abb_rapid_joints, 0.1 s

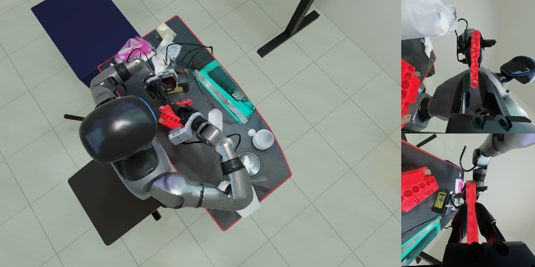R joints -69 -57 53 -30 -11 -28 28, 159 72 224, -19 92 -34, -10 33 94, 13. L joints -9 61 4 -6 -106 82 -58, 152 103 213, -5 -96 26, -13 27 95, 13. Camera 70 -182 905, 15 19 -97, 78 -62 0
T_ROB_R: MoveAbsJ [-69.0,-56.6,52.6,-29.9,-11.1,-28.2,28.0], vmax, fine, tool0;
T_ROB_R: g_MoveTo 13.2;
T_ROB_L: MoveAbsJ [-8.6,60.6,4.3,-5.9,-105.7,82.0,-57.8], vmax, fine, tool0;
T_ROB_L: g_MoveTo 13.0;

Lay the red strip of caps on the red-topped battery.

T_ROB_R: MoveAbsJ [-69.0,-56.3,52.6,-29.8,-11.2,-28.4,28.0], vmax, fine, tool0;
T_ROB_R: g_MoveTo 0.0;
T_ROB_L: MoveAbsJ [-8.6,60.3,4.3,-5.9,-105.1,82.1,-58.2], vmax, fine, tool0;
T_ROB_L: g_MoveTo 30.7;
